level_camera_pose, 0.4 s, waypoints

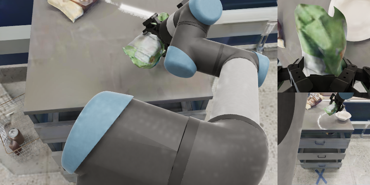R 50 796 644, -37 86 34, 64 50 -58, 76. Camera 929, 0 86 51, 100 0 0
R512699411463586534564550442076

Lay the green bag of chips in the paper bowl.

R536702421463587534564550442076
